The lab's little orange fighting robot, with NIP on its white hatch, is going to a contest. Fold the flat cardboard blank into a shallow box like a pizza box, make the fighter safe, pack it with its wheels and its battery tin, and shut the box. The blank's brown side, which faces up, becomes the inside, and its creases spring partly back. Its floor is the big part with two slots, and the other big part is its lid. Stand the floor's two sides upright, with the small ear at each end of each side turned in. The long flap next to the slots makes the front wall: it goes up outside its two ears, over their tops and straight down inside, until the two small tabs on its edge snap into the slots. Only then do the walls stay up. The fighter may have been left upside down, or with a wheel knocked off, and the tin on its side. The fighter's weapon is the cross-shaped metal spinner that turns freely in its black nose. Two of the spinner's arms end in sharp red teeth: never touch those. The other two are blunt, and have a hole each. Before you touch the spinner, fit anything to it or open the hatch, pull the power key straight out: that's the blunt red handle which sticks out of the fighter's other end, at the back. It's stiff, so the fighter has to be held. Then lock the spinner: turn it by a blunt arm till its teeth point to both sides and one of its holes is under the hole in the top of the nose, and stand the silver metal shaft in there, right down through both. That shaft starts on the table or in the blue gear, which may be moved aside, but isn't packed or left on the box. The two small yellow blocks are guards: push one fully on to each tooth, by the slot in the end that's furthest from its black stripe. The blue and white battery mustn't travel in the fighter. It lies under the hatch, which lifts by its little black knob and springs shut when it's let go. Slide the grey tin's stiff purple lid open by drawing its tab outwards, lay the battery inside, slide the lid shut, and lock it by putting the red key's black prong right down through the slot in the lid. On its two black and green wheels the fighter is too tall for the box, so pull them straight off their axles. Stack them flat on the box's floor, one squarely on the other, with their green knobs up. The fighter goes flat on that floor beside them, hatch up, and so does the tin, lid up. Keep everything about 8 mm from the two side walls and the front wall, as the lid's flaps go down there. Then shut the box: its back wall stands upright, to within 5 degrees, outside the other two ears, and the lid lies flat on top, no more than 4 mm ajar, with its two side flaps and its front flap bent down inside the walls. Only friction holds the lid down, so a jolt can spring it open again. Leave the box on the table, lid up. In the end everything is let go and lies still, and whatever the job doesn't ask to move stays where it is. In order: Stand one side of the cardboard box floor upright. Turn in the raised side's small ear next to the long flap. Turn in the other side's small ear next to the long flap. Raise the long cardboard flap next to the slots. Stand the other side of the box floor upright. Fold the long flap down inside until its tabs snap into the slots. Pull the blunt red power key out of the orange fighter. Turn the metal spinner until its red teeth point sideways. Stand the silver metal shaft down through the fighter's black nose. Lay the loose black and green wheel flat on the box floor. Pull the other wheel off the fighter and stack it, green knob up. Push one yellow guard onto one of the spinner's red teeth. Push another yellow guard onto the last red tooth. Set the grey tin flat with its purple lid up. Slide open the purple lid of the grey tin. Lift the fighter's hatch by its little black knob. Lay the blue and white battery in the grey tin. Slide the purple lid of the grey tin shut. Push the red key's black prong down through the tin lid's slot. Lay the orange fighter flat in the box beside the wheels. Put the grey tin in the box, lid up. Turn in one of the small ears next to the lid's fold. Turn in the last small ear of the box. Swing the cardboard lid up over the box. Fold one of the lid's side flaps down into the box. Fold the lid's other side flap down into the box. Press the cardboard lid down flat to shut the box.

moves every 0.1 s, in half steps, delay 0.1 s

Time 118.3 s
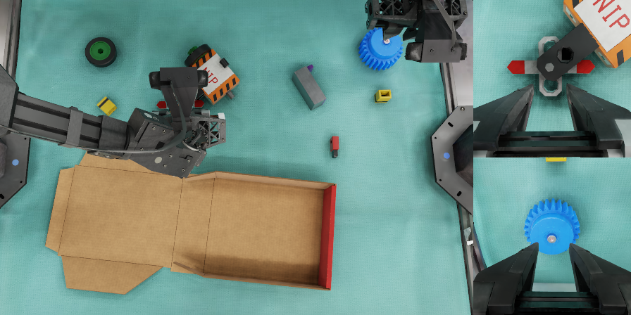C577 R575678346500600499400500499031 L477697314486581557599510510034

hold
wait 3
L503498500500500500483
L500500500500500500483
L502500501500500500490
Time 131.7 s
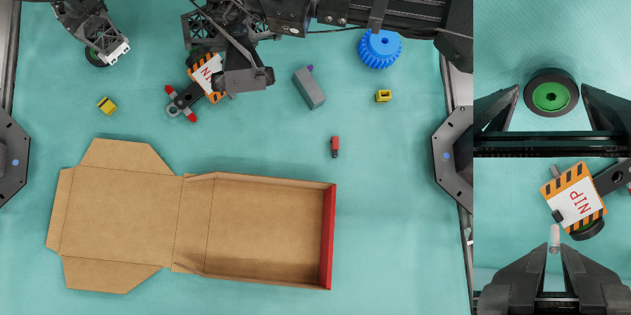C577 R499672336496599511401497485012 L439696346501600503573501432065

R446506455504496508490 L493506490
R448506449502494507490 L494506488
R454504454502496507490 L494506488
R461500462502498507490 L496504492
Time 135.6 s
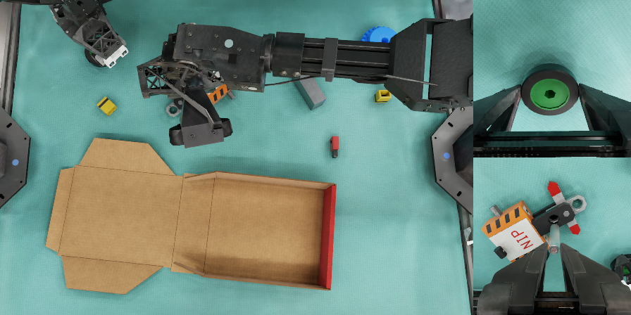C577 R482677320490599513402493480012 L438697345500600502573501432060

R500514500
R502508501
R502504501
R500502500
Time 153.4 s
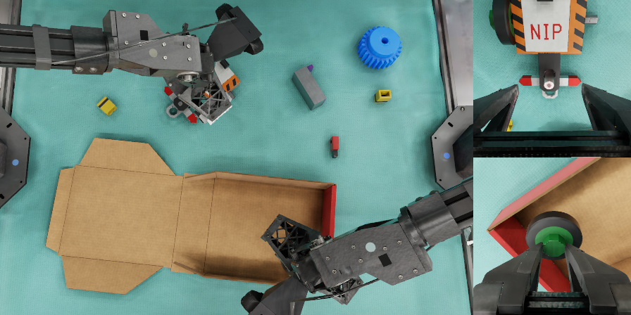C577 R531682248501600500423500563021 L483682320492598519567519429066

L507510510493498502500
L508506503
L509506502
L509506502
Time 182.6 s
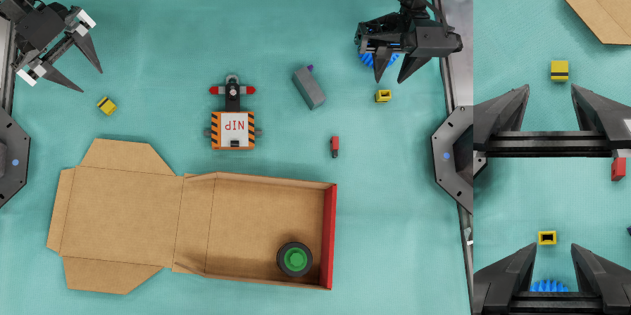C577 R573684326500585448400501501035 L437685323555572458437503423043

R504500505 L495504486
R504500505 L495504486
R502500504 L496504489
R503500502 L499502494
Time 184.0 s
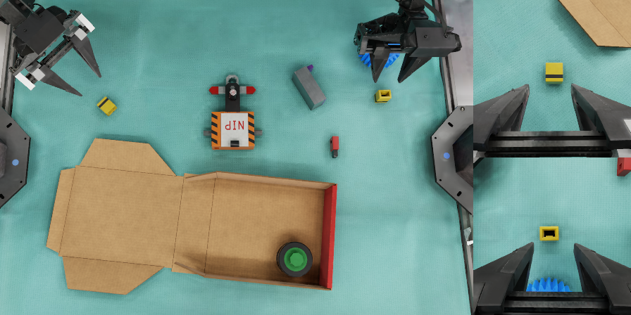C577 R574687327501585448400500498041 L436686322555571457437502423043

R508532486
R507526483
R504522481
R502516484
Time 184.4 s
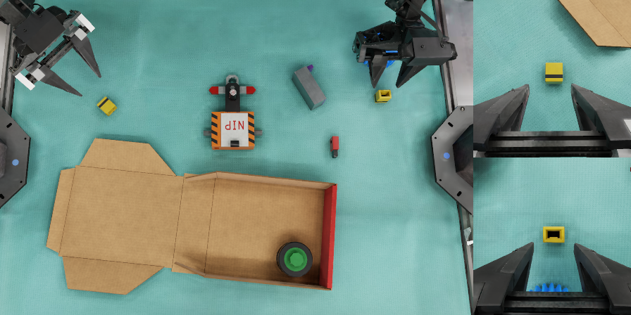C577 R575692327502586449400500497041 L436686322555571457437502423043

R501516481
R501516481
R503518480
R503514482
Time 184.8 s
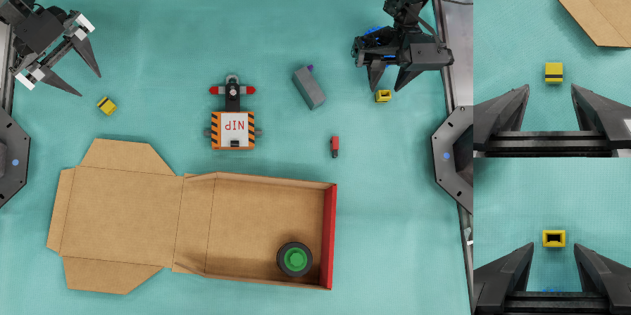C577 R575695326502586449400500497041 L436686322555571457437502423043

R502508484
R502504487
R502504487
R502504487
R502504487
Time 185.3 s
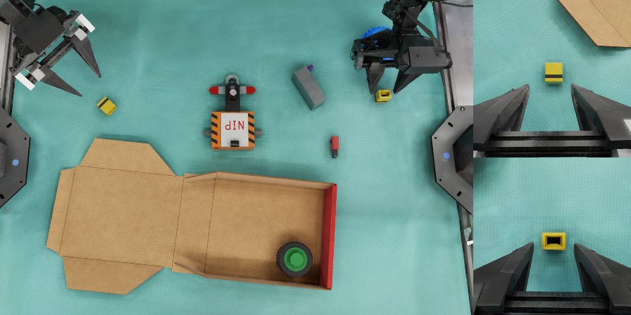C577 R575696325502586449400500497041 L436686322555571457437502423043

R502502491
R501500496
hold
hold
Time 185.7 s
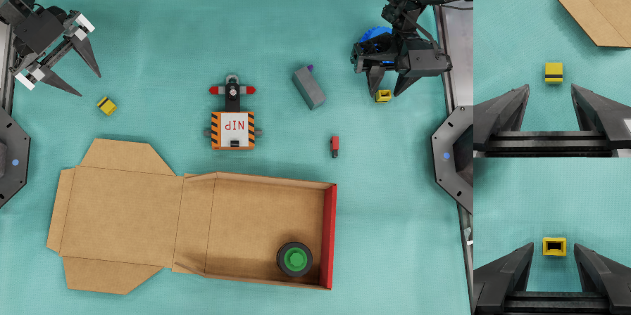C577 R576696324503586448400501496041 L436686322555571457437502423043

R501500498500500500460
R501500498500500500460
R500500500500500500474
R500500500500500500477
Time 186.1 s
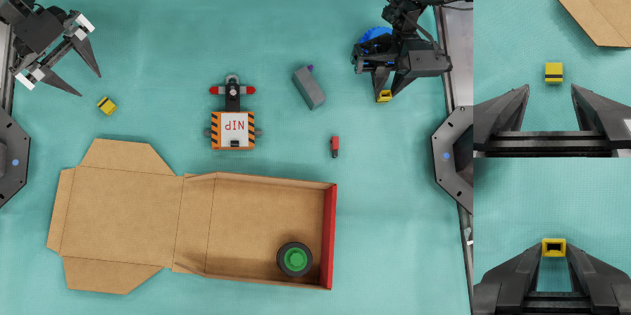C577 R576696324503586448400501496023 L436686322555571457437502423043

R499500502500500500477
R500500500500500500477
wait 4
R497496500517500500490
R497490498533502502490
R496488499545500503490
R496488499548500503490
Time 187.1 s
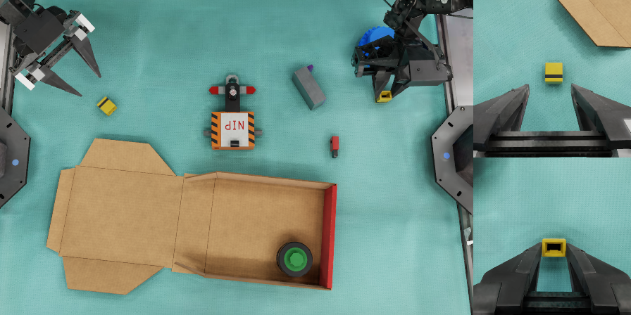C577 R575696323502591459400501496023 L436686322555571457437502423043

R494490501548502503490
R496492499548500503490
R497494500548500503490
R496496502549498504490
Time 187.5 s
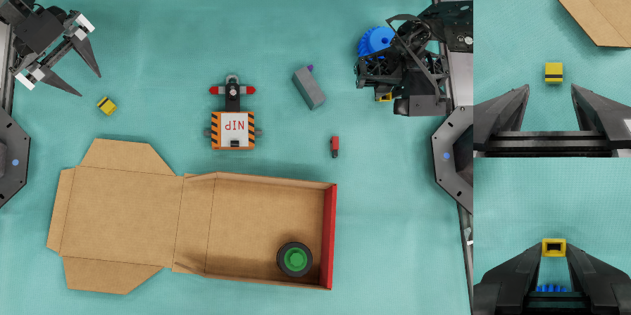C577 R575694323502599486400502498023 L436686322555571457437502423043

R493496502548498506490
R494498501546496504490
R494500501548496503490
R493500502548496503490
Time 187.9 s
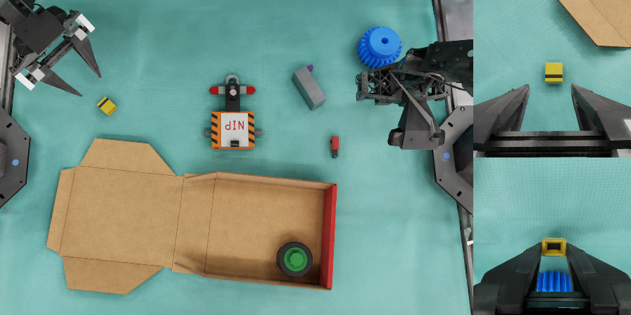C577 R575694323501599512400501500023 L436686322555571457437502423043

R492500501549494501490
R492502501549492501490
R494506501548492498490
R496506502547492497490
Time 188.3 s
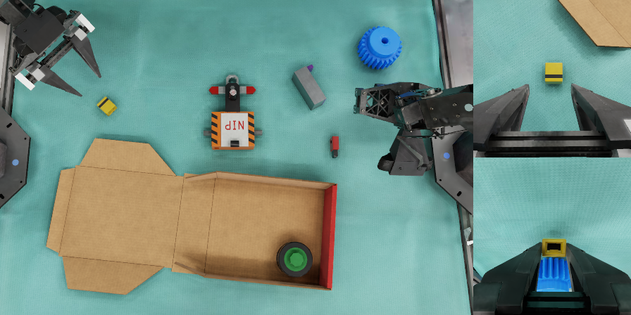C577 R574694323500590543400499502023 L436686322555571457437502423043

R496506502542494496490
R496508502537494497490
R498510503532496497490
R499510502531496498490
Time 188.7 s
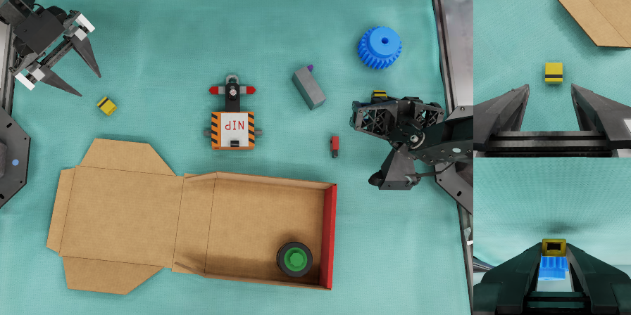C577 R573695323499577564400499500023 L436686322555571457437502423043

R499506502520496497490
R496502502508496499490
R498500503
hold
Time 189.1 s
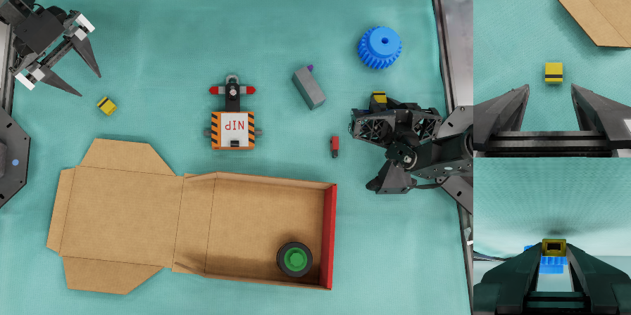C577 R573696323498570572400500498023 L436686322555571457437502423043

hold
hold
hold
hold
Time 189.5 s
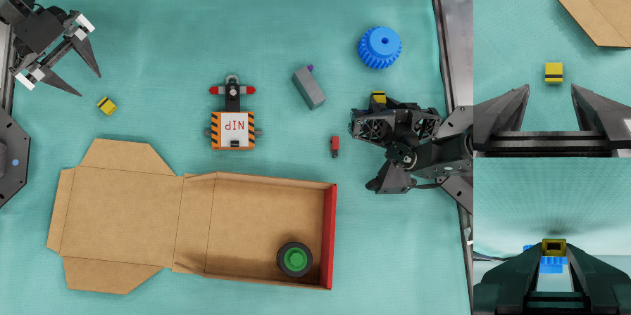C577 R573696323498570572400499498023 L436686322555571457437502423043

R500502503501502498519
R502502501501502498519
R500500500500502500516
hold
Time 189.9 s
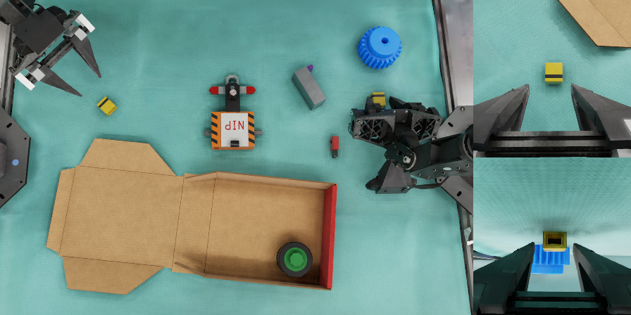C577 R573696323499569572400500498040 L436686322555571457437502423043

hold
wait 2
R499476502487500501500
R499452502476500499500
R499446504463502503500
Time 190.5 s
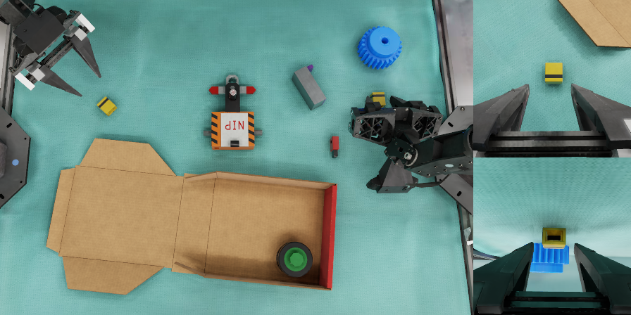C577 R573694323499572569400502498041 L436686322555571457437502423043

R498454503458502504500
R498468503455504504500
R496476502452504504500
R493482500452504504500
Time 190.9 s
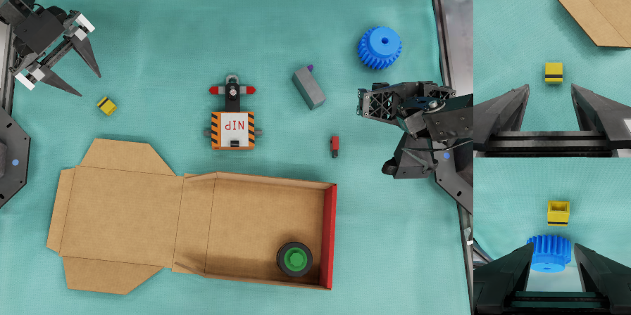C577 R574687324501587549400503497041 L436686322555571457437502423043

R489484502454504506500
R489484502454504506500
R490482503454506506500
R490482503452506504500
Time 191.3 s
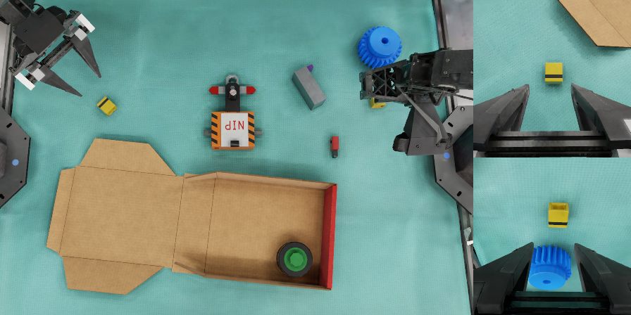C577 R574685324502597525400503496041 L436686322555571457437502423043

R490484503453504503500
R490488503453504503500
R490492503453504500500
R490500503454504501500
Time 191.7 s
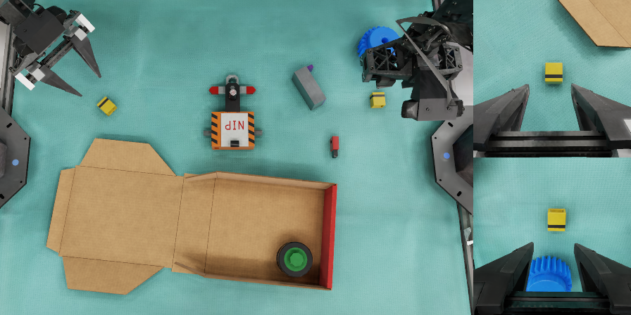C577 R574683324502600492400501497041 L436686322555571457437502423043

R490506503457502501500
R492508504464502501500
R493508502469500502500
R493506502482500501500
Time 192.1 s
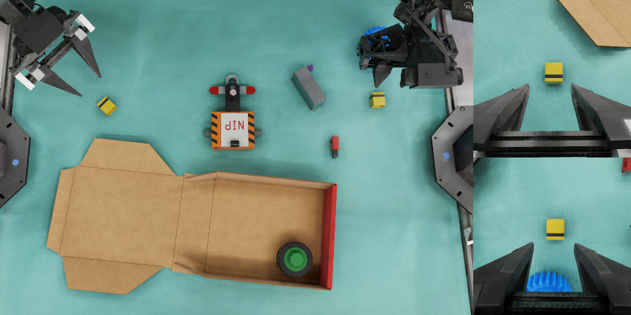C577 R573684324502595468400501498041 L436686322555571457437502423043

R493502502492500501500
R492498501
R494498501
R494498501
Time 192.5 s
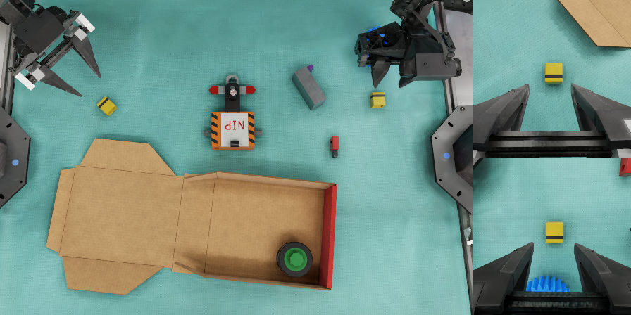C577 R573685324502593463400502498041 L436686322555571457437502423043

R494498501
R494498501
hold
hold
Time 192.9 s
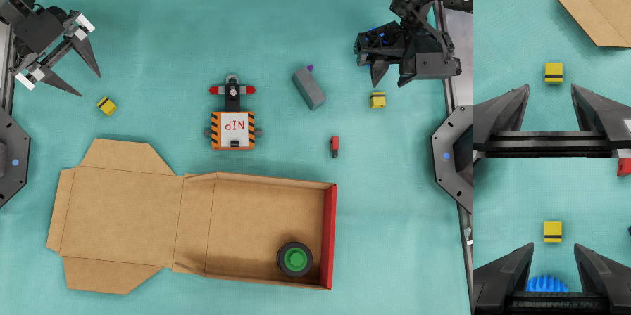C577 R573684325502593463400501498041 L436686322555571457437502423043

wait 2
R501522498 L506522492
R503540500 L511538486498502499500
R507548498500498500500 L511544481
R509544494 L510540480
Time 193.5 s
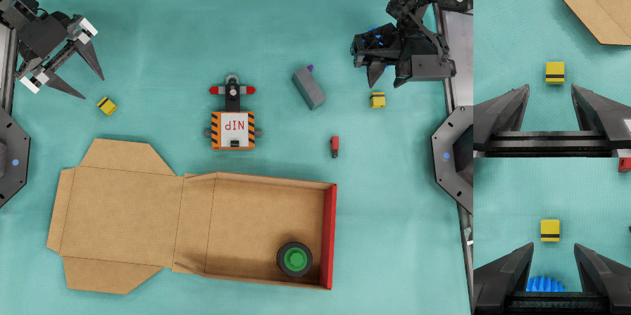C577 R572687325501593463400500497041 L437689321555571457437503423043

R509536494 L507532483
R509530492 L506526485
R508524489 L506522485
R508522489 L507518488
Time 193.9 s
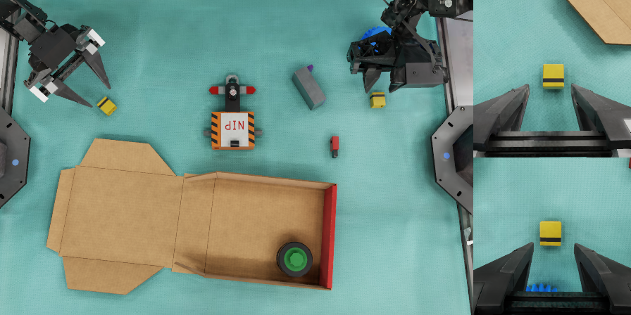C577 R572694325501593463400499496041 L439695319556571457436503423043

R508522489 L507518488
R508520489 L507516488
R509520487 L506516485
R508514489 L502512487
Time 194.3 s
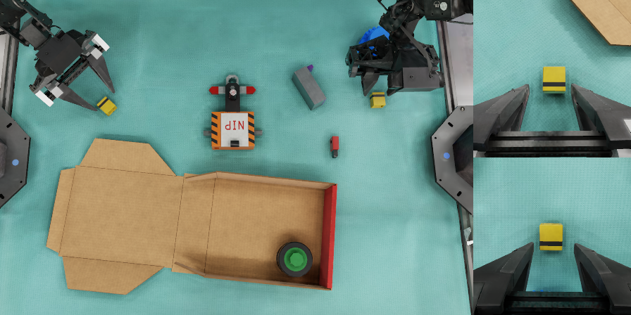C577 R572697325501593463400499497041 L440697318556571457437503423043

R508510489 L502508491
R507506490 L499504492
R507504490 L499502492
R507502490 L499502492
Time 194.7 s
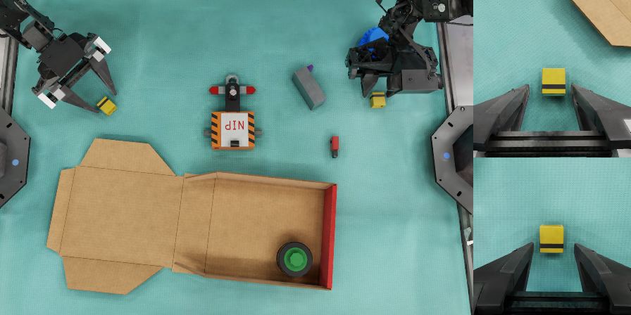C577 R572698325500593463400499497041 L441698318556571457437502423043

R507502490 L500502493
R506502492 L499502494
R504502495 L500502497
hold
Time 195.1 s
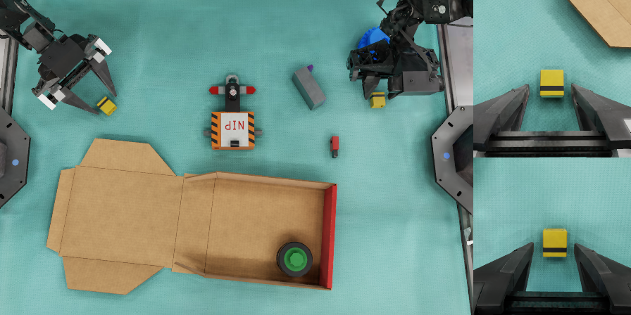C577 R573698324501593463400500497041 L441698317555571456436502423043

R498500499500498500460 L500500497500502500460
R500500500500498500460 L500500500500500500460
R500498500500498500473 L500500500500500500471
R499498502500500500477 L500500500500500500478
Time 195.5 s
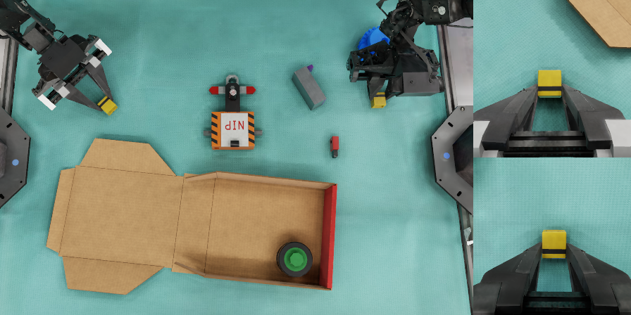C577 R573698323502593463400500497023 L441698317555571456436502423023

R499500502500500500477 L500500500500500500478
R499500502500500500477 L500500500500500500478
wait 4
R490466500500508500490 L515468503503492500490
R482432501500516500490 L530434507504486498490
R464424505502528501490 L554432510508476493490
R454434506502536501490 L571450512509468492490
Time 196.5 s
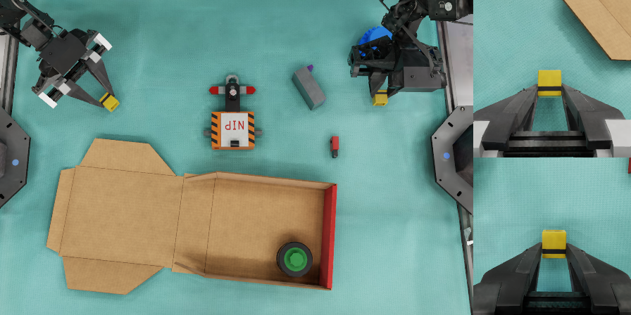C577 R572692323500592462400502503023 L444693318558571460441503420023

R459454505503528502490 L559470511508472493490
R458460504503530502490 L564482515505468494490
R451460506502536504490 L572488521505460494490
R459468505502528504490 L558492516502470497490
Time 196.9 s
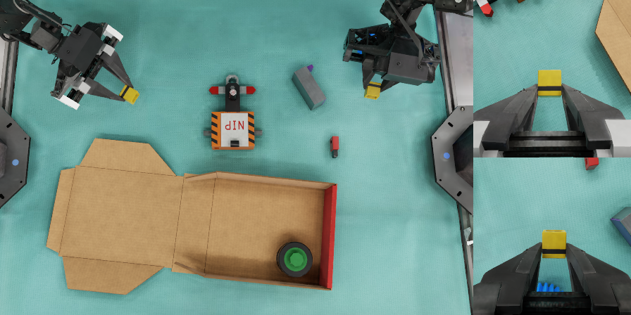C577 R565685323494593463403503523023 L455688319566570474456508410023

R456476505502530504490 L561492515500468497490
R451482506502536504490 L572490523498460496490
R459486505502528504490 L561492518500470497490
R455490507502530504490 L566496519497470498490
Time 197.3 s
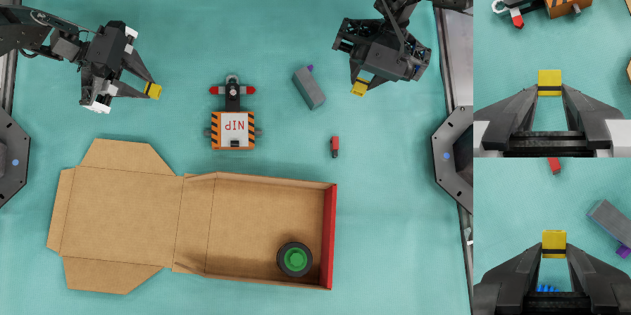C577 R559682323487593465409503541023 L466688321571569487475508404023

R450492508502538504490 L575502526494462498490
R458494506502530504490 L563500522496470499490
R454494506502530504490 L563512516494470501490
R448496506502538501490 L565524523492464501490
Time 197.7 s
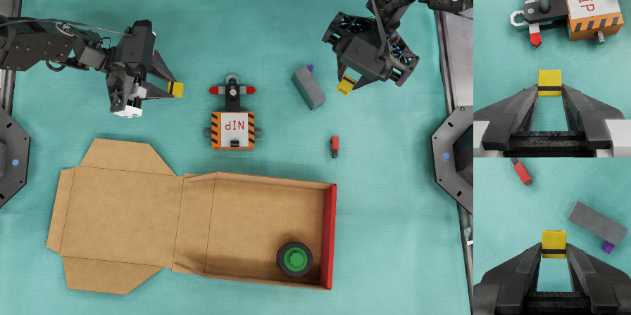C577 R553681323480593468418502557023 L476690323571570497492504400023

R439496505502546501490 L551534518494474498490
R436496505502546504490 L534536511498488496490
R435496507502546504490 L521518513500494497490
R437496508502546504490 L517500510
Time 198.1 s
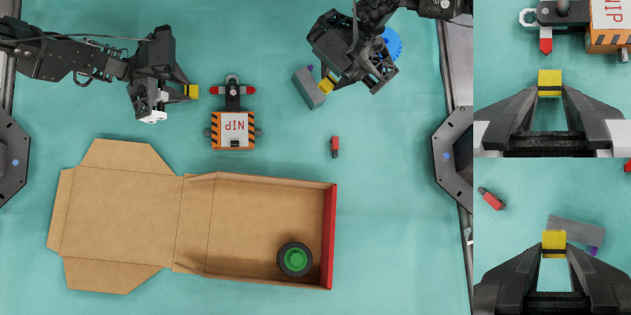C577 R544681324474593475436502577023 L482697324570571504504501400023

R437496508502546504490 L516490509
R436496510502546504490 L512490507
R436508510502546504490 L514488508
R436520510505544504490 L514488508
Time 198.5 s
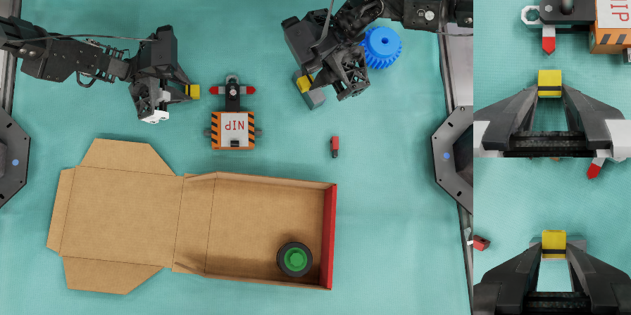C577 R534682324468593484461503592023 L482698325570571504505500400023

R438532509505542504490 L509490504
R443532510504538505490 L506492502
R454524508504530505490 L503496502
R464522511504520505490 L504496501
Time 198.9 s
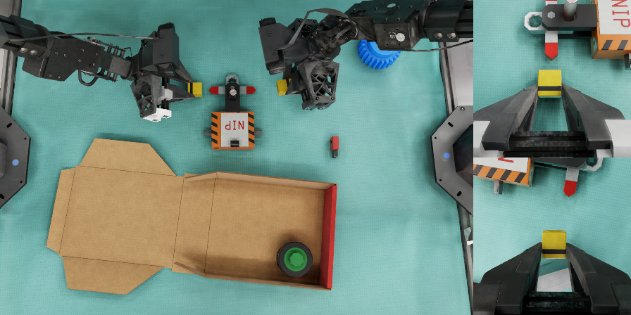C577 R526688324466594493486502599023 L483697325571570504505501400023

R473520510504514505490
R477518508502510504490
R480514507502508504490
R482510507504508505490
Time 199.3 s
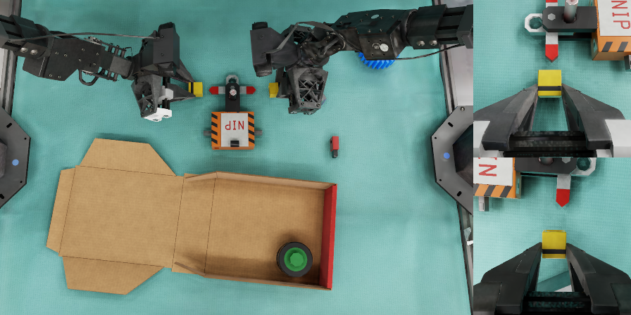C577 R523693325466594496493502600023 L484697325571570504505501400023

R482506507504508505490
R482506507502508504490
R484508505502506504490
R485504507502506504490
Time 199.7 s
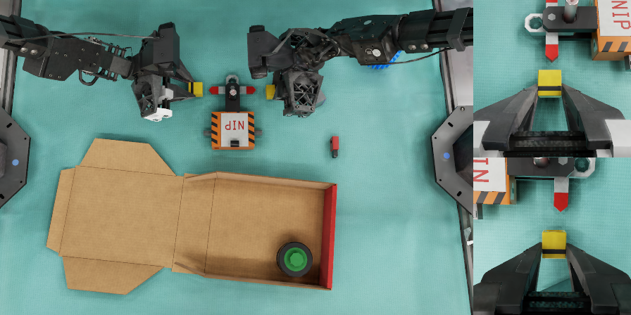C577 R522696325465594498497501600023 L484697325571570505505501400023

R487498508502504504490
R487494508502504504490
R488492506504502505490
R488492506504502505490
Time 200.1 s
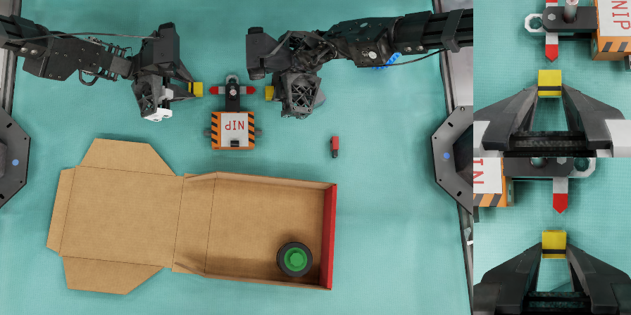C577 R521698325466594498498501600023 L484697325571570505505501400023

R488492506
R489490504
R491490506
R494494505
